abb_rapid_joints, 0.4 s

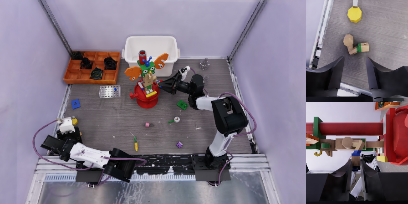R joints 15 102 47 55 -49 89, 366 -42 213, 42 91 1, 1 1 -100, 18. L joints 72 31 15 -36 37 46, 130 434 55, 73 27 -63, 27 -96 -11, 48. Camera -171 7 968, 49 -1 -87, -1 -100 0
T_ROB_R: MoveAbsJ [14.8,102.5,47.3,55.0,-49.5,89.3], vmax, fine, tool0;
T_ROB_R: g_MoveTo 17.9;
T_ROB_L: MoveAbsJ [71.8,31.1,15.0,-36.4,37.4,46.2], vmax, fine, tool0;
T_ROB_L: g_MoveTo 48.1;

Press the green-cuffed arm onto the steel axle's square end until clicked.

T_ROB_R: g_MoveTo 0.0;
T_ROB_L: MoveAbsJ [72.0,30.7,15.4,-36.3,39.9,46.5], vmax, fine, tool0;
T_ROB_L: g_MoveTo 47.6;
